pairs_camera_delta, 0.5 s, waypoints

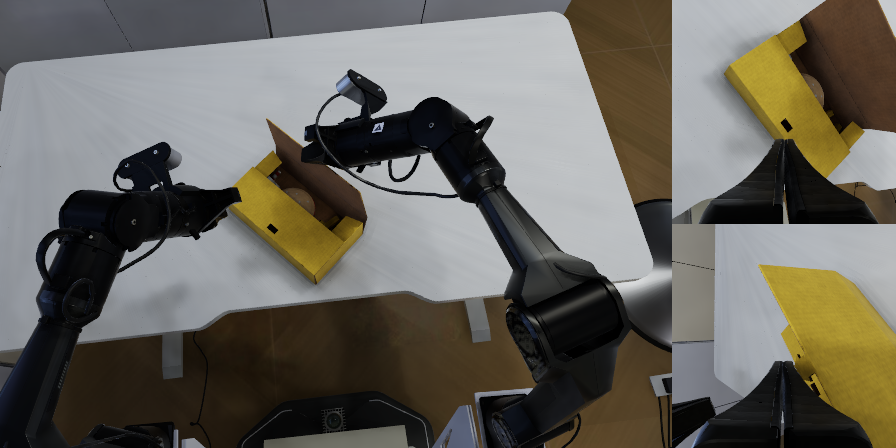R -39 -105 744, -75 5 66, 66 15 73, 0. L -170 -20 711, 29 -7 96, 90 -32 -29, 0. Camera 854, -1 -36 -93

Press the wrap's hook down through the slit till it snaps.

R: position x=-1 y=+0 z=+11 rotation rx=+1.1 ry=+0.4 rz=+1.5 | L: position x=+0 y=+0 z=+0
